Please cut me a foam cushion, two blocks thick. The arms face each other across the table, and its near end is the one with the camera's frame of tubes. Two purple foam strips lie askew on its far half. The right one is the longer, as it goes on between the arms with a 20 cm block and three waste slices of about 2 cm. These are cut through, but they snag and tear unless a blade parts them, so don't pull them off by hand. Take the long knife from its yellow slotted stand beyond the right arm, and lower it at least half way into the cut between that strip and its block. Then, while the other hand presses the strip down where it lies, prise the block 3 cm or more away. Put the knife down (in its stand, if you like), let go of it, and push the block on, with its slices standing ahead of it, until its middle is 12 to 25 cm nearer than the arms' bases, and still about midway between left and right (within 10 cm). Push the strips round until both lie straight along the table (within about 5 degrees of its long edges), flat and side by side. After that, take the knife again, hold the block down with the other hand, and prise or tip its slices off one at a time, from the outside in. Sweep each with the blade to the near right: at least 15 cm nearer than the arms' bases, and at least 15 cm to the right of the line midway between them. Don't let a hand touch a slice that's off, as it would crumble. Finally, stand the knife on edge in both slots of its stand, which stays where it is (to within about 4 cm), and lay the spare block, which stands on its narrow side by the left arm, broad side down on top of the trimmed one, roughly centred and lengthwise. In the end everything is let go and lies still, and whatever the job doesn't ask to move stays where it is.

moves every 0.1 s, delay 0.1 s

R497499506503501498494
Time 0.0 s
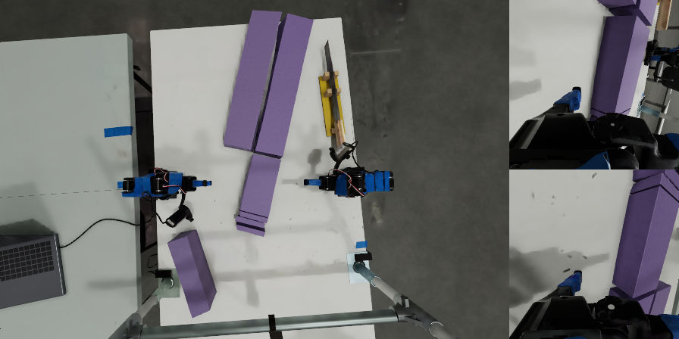C586 R544667251441581501581559498111 L466662249577563503437577497110

R494498512505502495494
R491495527509504489481
R489494540512505484484
R496495550510506480475
R503495554506506480483
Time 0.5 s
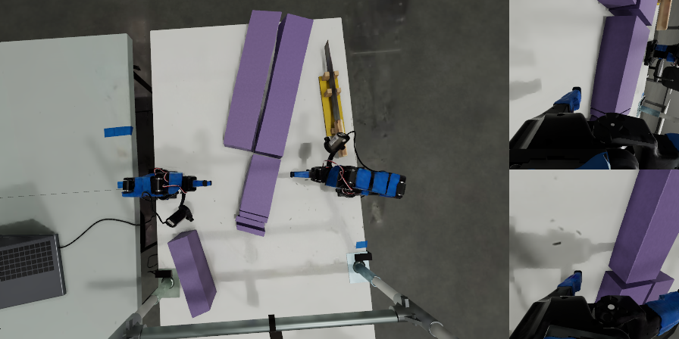C586 R540664263454588515589545507090 L466662249577563503437577497110

R512496555503506481477
R518498554500504482485
R524501554498502483483
R529503554497500485489
R537506548496500488489
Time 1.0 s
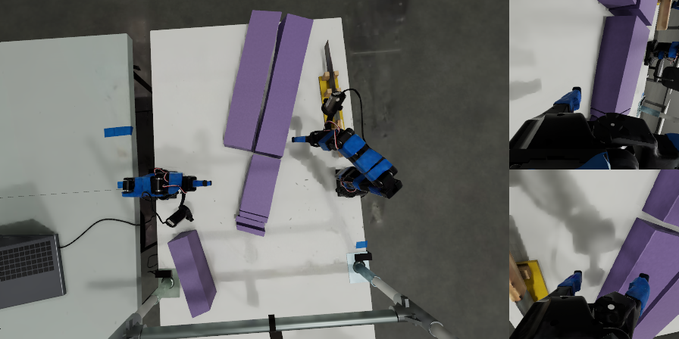C586 R547660291483596522598516510060 L466662249577563503437577497110

R543507543495500490493
R548507535494500492492
R550507529494501494495
R538505518495502496500
R526504510497502498500
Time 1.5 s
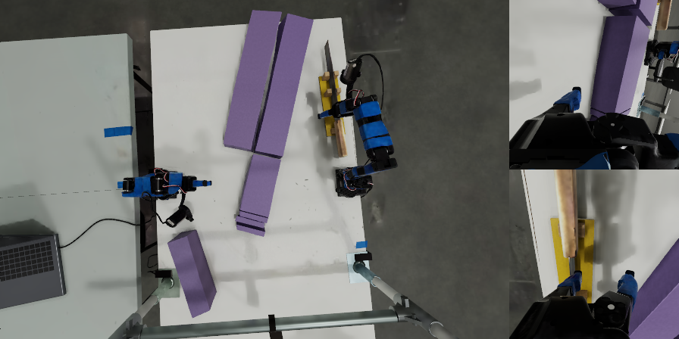C586 R568663311497599515599501514049 L466662249577563503437577497110

R512503503
R505502500
hold
hold
R501508499498501500500
R501515498497502500500
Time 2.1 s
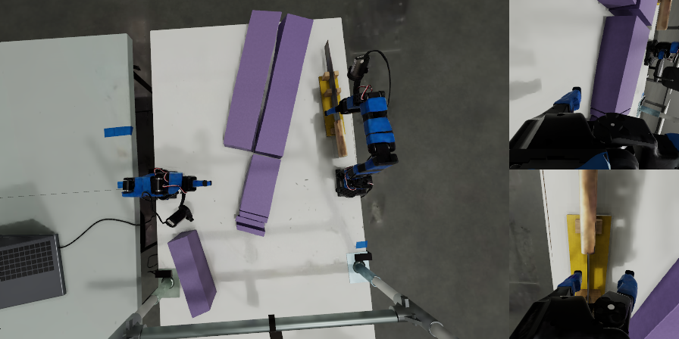C586 R572664312498599513599500514048 L466662249577563503437577497110

R501524499
R501530498
R501524497
R501516497
R499508499500501500482
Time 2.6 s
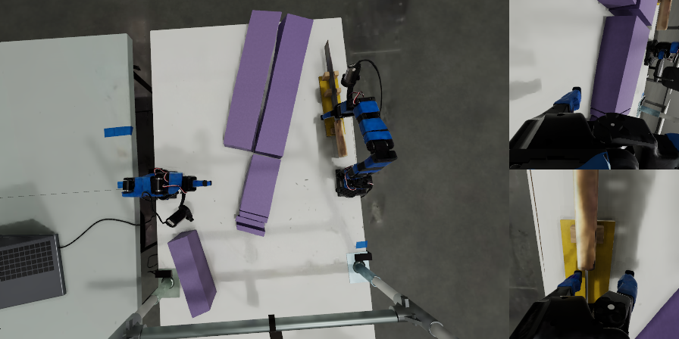C586 R572674312498599512599500514048 L466662249577563503437577497110

R497504498499501500482
R496501499500501500473
R495501499500501500482
R495502499500501500473
R494502498499501500481
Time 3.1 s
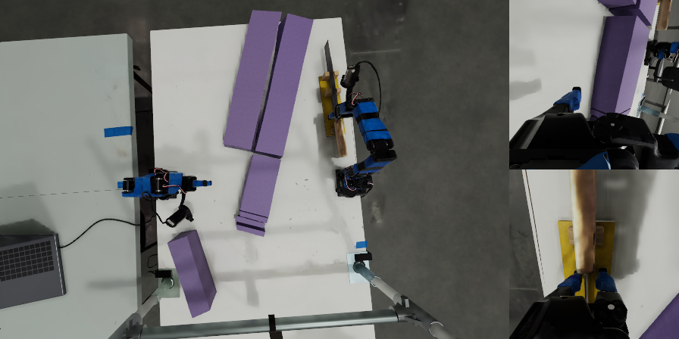C586 R572675312498599512599500512013 L466662249577563503437577497110

R496501499499501500492
R498501499
R498496499500500500500
R498492498
R498479499502501500498
R498467500503501501498
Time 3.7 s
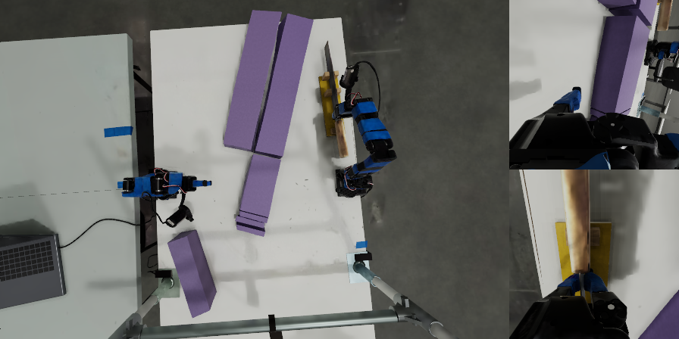C586 R571674311498600509599501512002 L466662249577563503437577497110

R498460504507500501498
R498456509511500501498
R498465507509501501498
R498476505507501501498
R499485504505500501498
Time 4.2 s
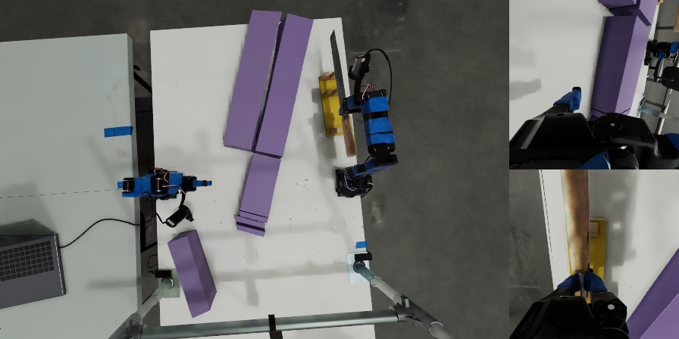C586 R571660311498599511599501512002 L466662249577563503437577497110

R498490504505500501498
R498493503504501501498
R499494502503501501498
R499494502504500501498
R498494503504500501498
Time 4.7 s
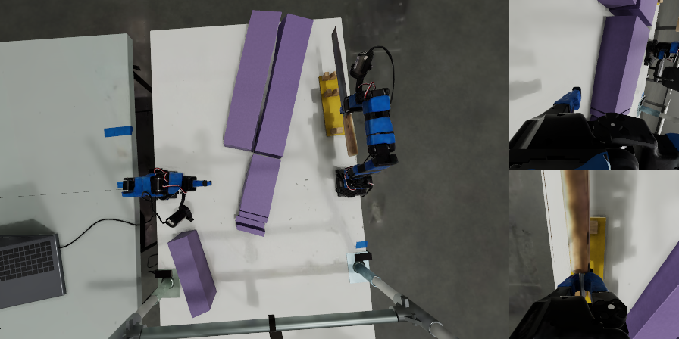C586 R571658311498599512599501512002 L466662249577563503437577497110

R499495502
R499496502
R499497501
hold
hold
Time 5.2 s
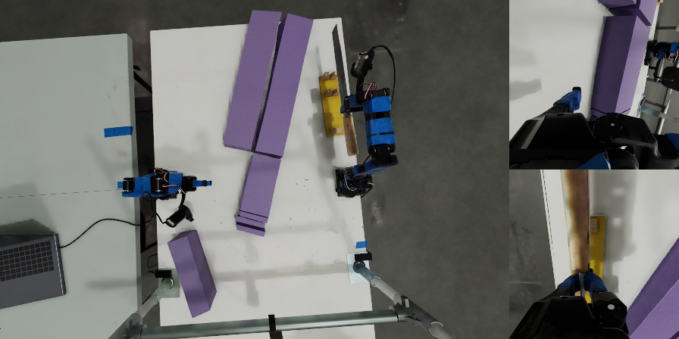C586 R571657311498599514599501512002 L466662249577563503437577497110

hold
hold
R493499498500496500498 L500499501497498500500
R485499496500493500498 L501497501494495500500
R469499489500484500498 L502494502488490500483
R457500482500477500498 L503490503484486499483
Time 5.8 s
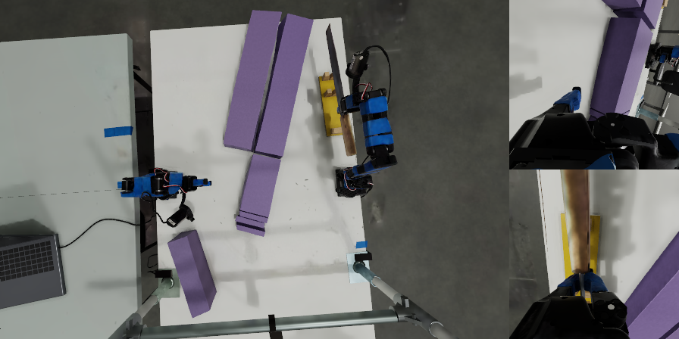C586 R566656311496599515598501519002 L466662249576564503436576489108

R453501473499473500498 L503490504482484498475
R455502468499473499498 L503489505482483498484
R460501466500473500498 L503489505482483499478
R465501463500472499498 L504489505481483499485
R470501463500472499498 L504489505481483498478
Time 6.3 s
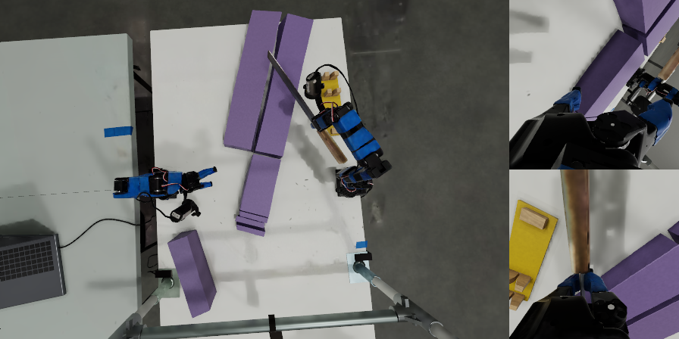C586 R544656296491599511580500560002 L467657251576565503447565446074

R473501463501472499498 L503489505482483498485
R478502463501473499498 L503489505482483498478
R480502463501473499498 L504490505481483498485
R485502463500473499498 L504490505481483498478
R489502463501474498498 L503489505482483498485
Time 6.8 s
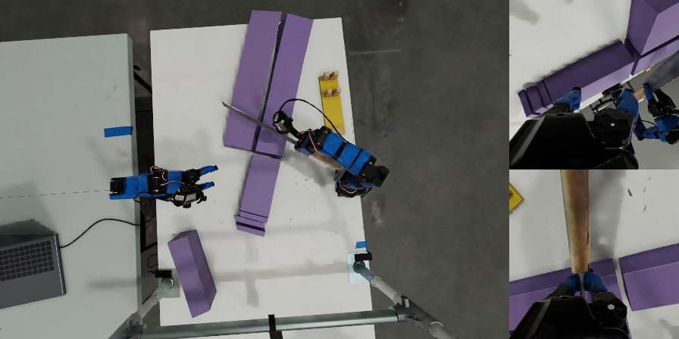C586 R531656277488599507543499590002 L469652254576564505471541414041

R494502473500481499498 L503489505482483498478
R498502483500487499498 L503489505482483498485
R499502493500494500498 L503491505482483499482
R500502498 L503492505483483499489
R500502500 L502494504488488499488
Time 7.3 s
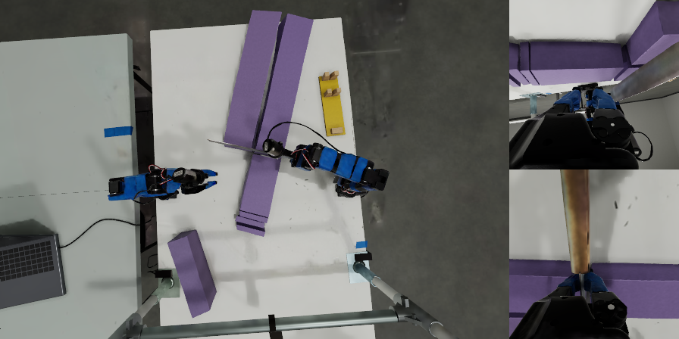C586 R528656267487599504521498598002 L471647256577563507501509400010

L501496503493493499494
L500498502496496500500
hold
hold
hold
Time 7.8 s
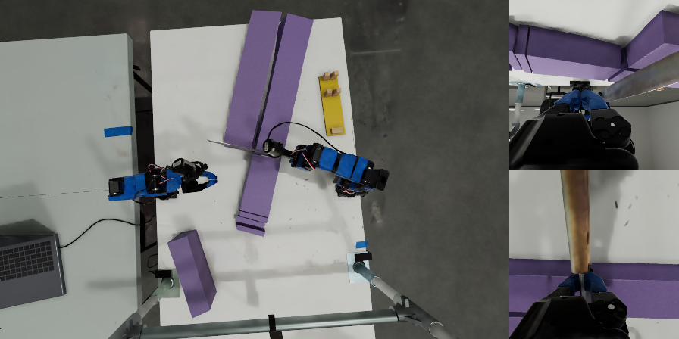C586 R528657267487599505520498598002 L471646257577563508510499401000

hold
R501505500500500499498 L506500508500496500500
R501510500499500498498 L513499514500493499500
R501515499 L526499527500489497500
R501518500 L536498539501486495500
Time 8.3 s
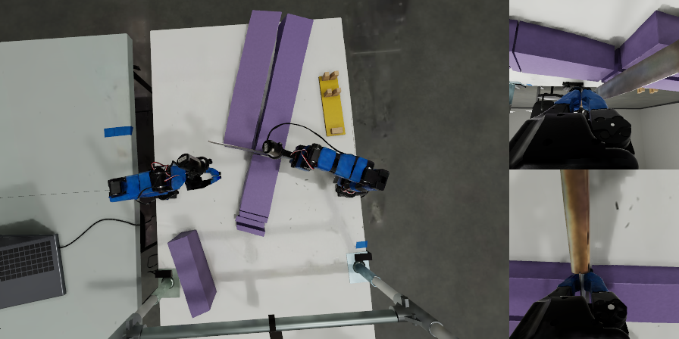C586 R528659267487599504520498598002 L475646262576563513518499402000

R502520500 L539504543501486497500
R501520500 L540507543501488496500
R501520499 L538513541501490496500
R502520499 L536517538501492496500
R502515500 L535521536502494496500
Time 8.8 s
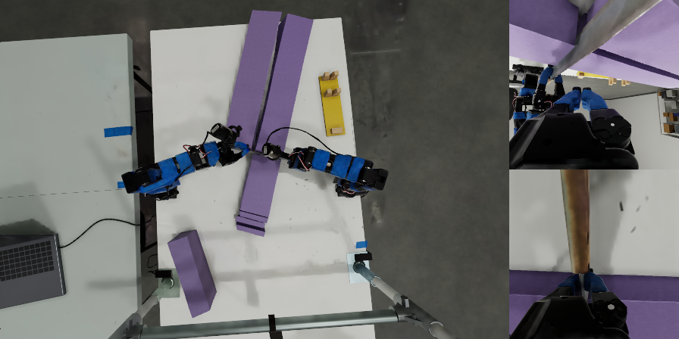C586 R528668267487599505520498598002 L495649283576557531539498408000

R502510500 L534524535502494496500
R501505500 L528526531501495497500
R501503500 L524526527501496497500
R501502500 L514524515
R501502500 L504524504
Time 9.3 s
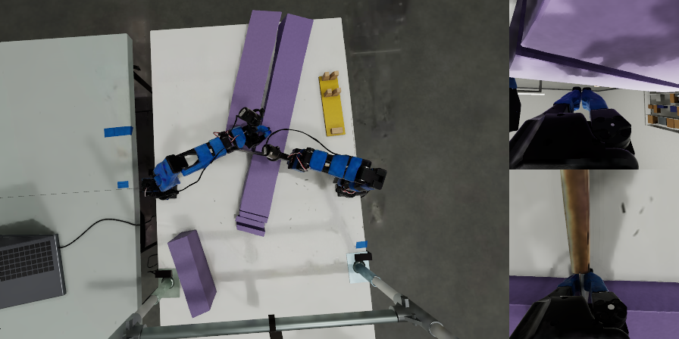C586 R528671267487599504520498598002 L511662299576552539546498411000

R501502500 L501520500
R501502500 L500519500
L498517499
L497513498499500504500
R500501497 L497512498499500504500
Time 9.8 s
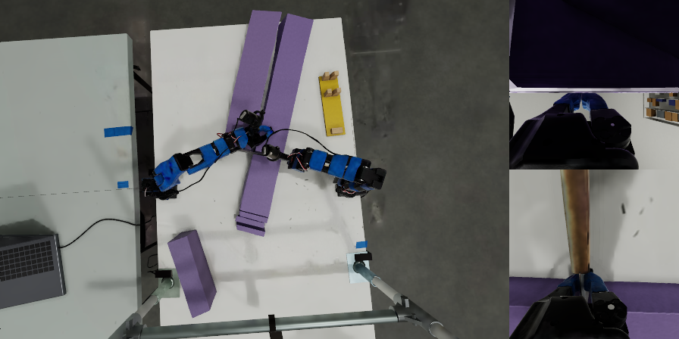C586 R529672267488599504520498598002 L512665300579546540546498411000

R499500494 L497512498498500503500
R497500487499499500498 L497512498498500503500
R496499482 L497512498498500504500
R496499479499498501498 L497510499499500504500
R495499478 L498509499499500503500
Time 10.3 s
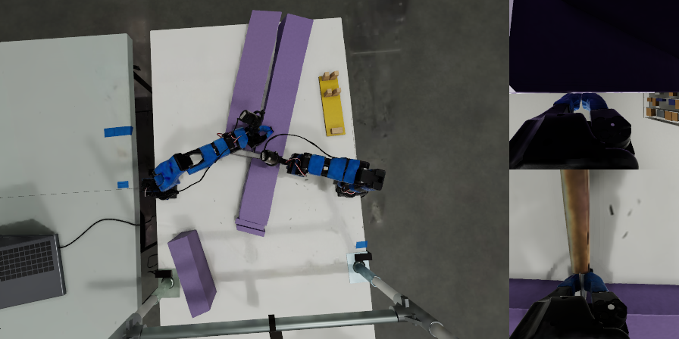C586 R528673262489599503519499598002 L512665300579546540546498411000

R494498479499498502498 L498508499
R494497480 L498507499
R495497485 L498507499
R496497490500499501498 L498506499
R497497496 L500496500500500499500
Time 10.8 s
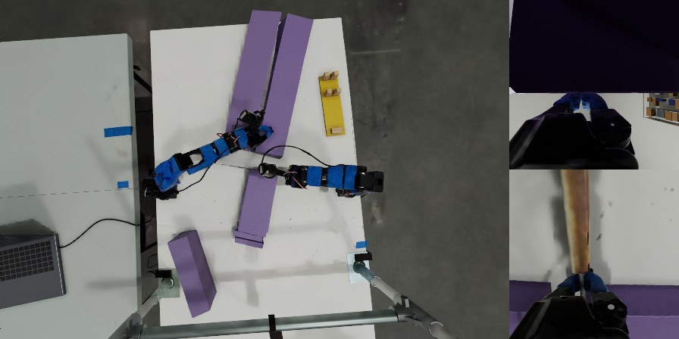C586 R526673253489599501517501599002 L512665300579546540546498411000

R498497500 L501486501502500496500
R499496504 L502470501504500492500
R500495508 L504454502506500489500
R500488508 L502441501508500486500
R499481506 L500430500509500484500
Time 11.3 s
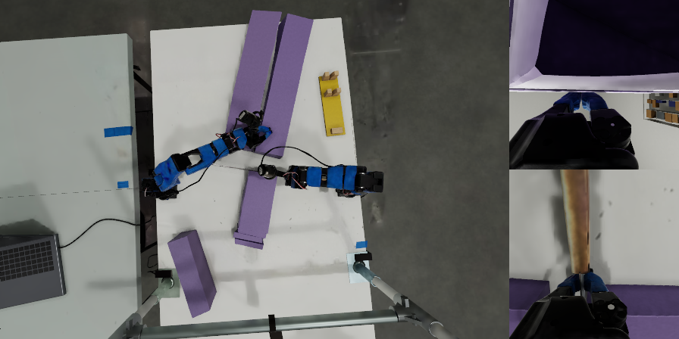C586 R527672254490599501515500599002 L511664299579546540547498412000

R496477504501501504498 L482438489505500491500
R496477503501501504498 L462456478499501501500
R498478503501501503498 L451464471497501506500
R498478503501501503498 L443463466496501508500
R498478503501501504498 L438464462495502509500
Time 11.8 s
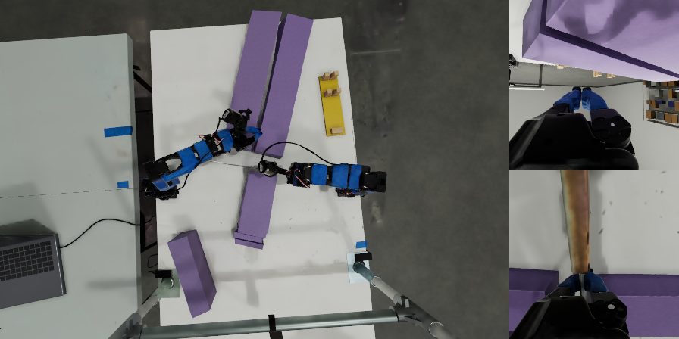C586 R527663255489599501516500599002 L501651294577550539547498412000

R498478503501501504498 L433466460495502511500
R498483503 L440470464496502508500
R498488502 L449472469497502505500
R499492501 L466476479
R500495501 L483478489502501496500
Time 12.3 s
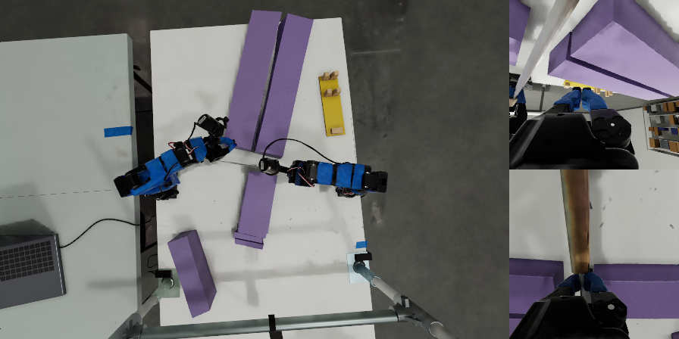C586 R526657255487599502516500599002 L480647283565568533547498412000

R499496501 L498480497504501492500
R499496501 L502482499504501492500
R500497501 L502482499504501492500
R500497501 L502481499504501492500
R500497501 L502481499504501492500
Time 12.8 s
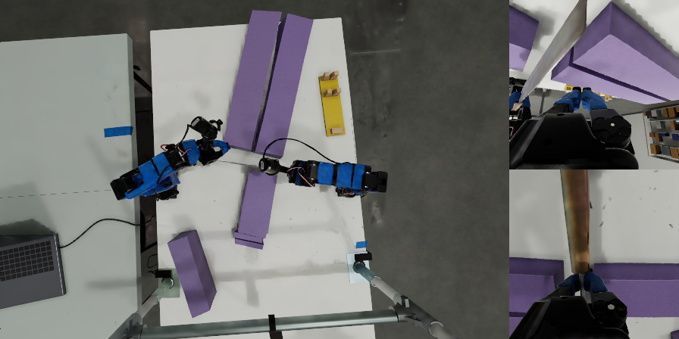C586 R526656256487599502516500599002 L477646282564569533547498412000

R500497501 L502486499503501494500
L502491499502501496500
L502493500502500497500
L501496500
L500497500
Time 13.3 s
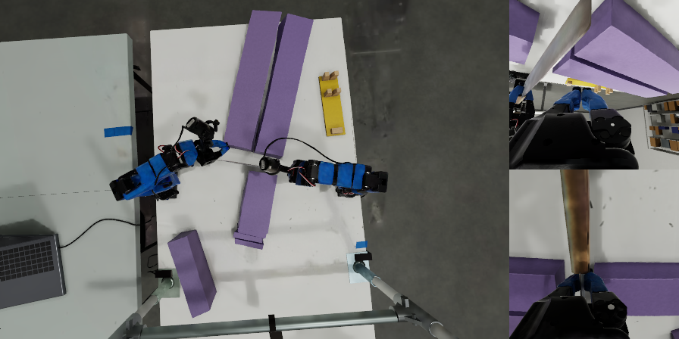C586 R526656256486599502517500599002 L478643281567566533546498411000

hold
hold
hold
R500501508500503500498 L501499500
R500501515500507500498 L501499499500500499500
R504501532500517500498
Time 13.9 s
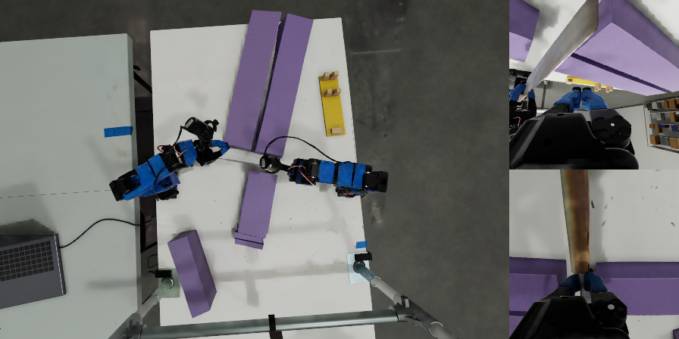C586 R526656258486599503519500598002 L478642281568565534546498411000

R508502545500523500498
R515503553500528499498
R520504552499528499498
R527504550499529499498
R532503548499528499498
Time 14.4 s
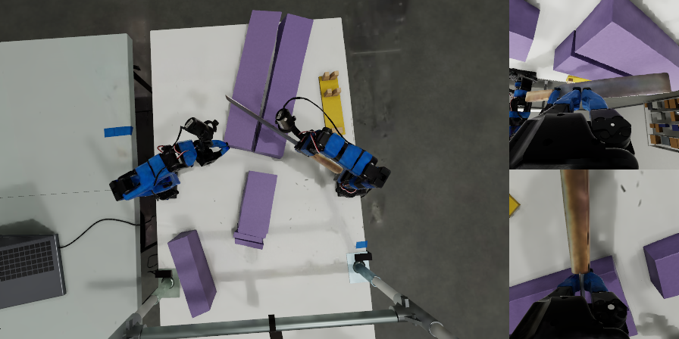C586 R533655281487599509559500581002 L478642281568565534546498411000

R537503545499528499498 L508505498500503501500
R541504541499528499498 L517510496499505502500
R546505536498528499498 L535523491497509507500
R548504533498528499498 L549531488496512510500
R544505529498526499498 L554535486496512511500
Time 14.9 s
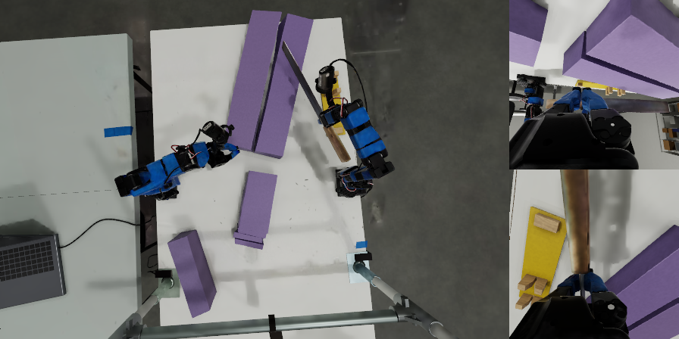C586 R554656303493599515591500542002 L488647278568569526537498407000

R539506526497523500498 L554534487497510510500
R528506517497516500498 L539526490498507508500
R518505510497510500498 L524519493499504506500
R508503504497505500498 L511508498
R501503501 L503504499
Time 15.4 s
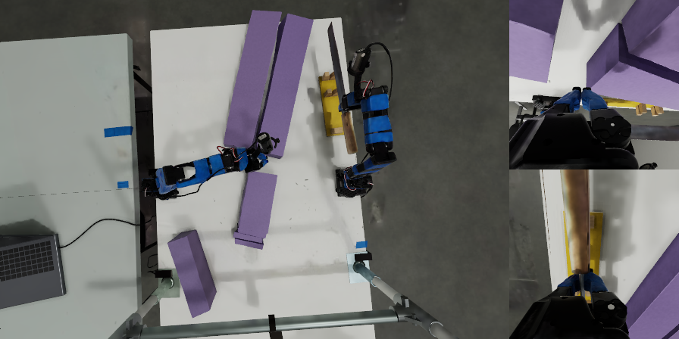C586 R569657313497599514599500515002 L509659273561578514525498403000

R500503500 L500502500
R500503500 L500503500
R500503499 L500503500
R500503499 L499504500
R500503500 L499502500
